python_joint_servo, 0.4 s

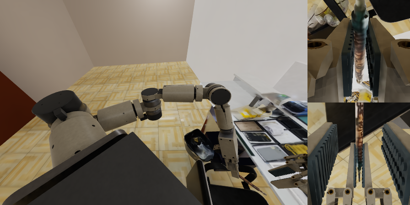R joints 36 113 85 35 -147 -94 -81, 404 -153 321, -23 24 -94, -97 -13 21, 29. L joints -8 113 -11 -36 74 -74 22, 378 -81 245, -12 -51 -85, 97 13 -21, 7. Base. Head 46 43. Camera 104 39 712, 49 57 -66, 71 -70 -7
right.servo_j([0.632, 1.965, 1.477, 0.616, -2.561, -1.634, -1.417])
right.gripper.move(0.029)
left.servo_j([-0.140, 1.977, -0.185, -0.621, 1.297, -1.300, 0.383])
left.gripper.move(0.007)
base.move(0.000, 0.000, 0.000)
head.move(0.798, 0.751)

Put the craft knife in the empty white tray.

right.gripper.move(0.030)
left.gripper.move(0.001)
base.move(0.000, 0.000, -0.030)
